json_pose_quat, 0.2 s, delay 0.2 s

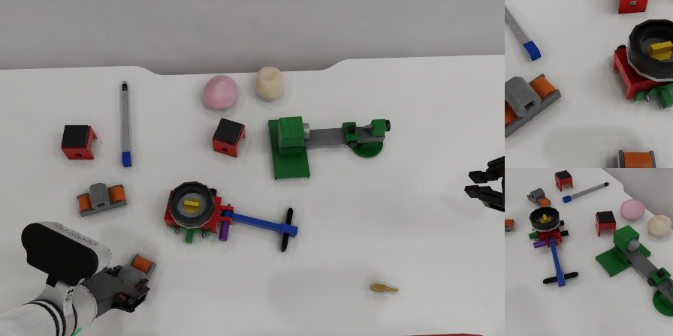R 359 -273 191, 30 59 -75, 89 -45 0, 17. L 293 214 42, 45 -25 -86, -48 -88 0, 40. Camera 95 37 796, 45 -2 -90, -5 -100 0
{"right": {"position": [0.359, -0.273, 0.191], "rotation": [0.187, -0.795, -0.491, -0.303], "gripper": 0.017}, "left": {"position": [0.293, 0.214, 0.042], "rotation": [0.067, 0.934, -0.240, 0.257], "gripper": 0.040}}

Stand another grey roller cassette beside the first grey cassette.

{"right": {"rotation": [0.186, -0.796, -0.490, -0.303], "gripper": 0.016}, "left": {"position": [0.264, 0.230, 0.075], "rotation": [0.066, 0.934, -0.239, 0.257]}}
